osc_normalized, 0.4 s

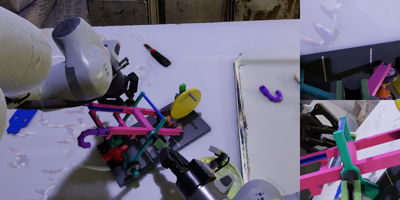R 409 88 127, 79 62 -1, 32 -42 -85, 6. L 548 196 131, 17 -22 -96, 59 -76 28, 19. Camera -8 13 846, 62 13 -78, 9 -99 -9

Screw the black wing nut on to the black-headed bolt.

[0.000, 0.000, 0.000, 0.000, 0.000, 0.000, 0.89, 0.000, 0.000, 0.000, 0.000, 0.000, 0.000, 1.00]
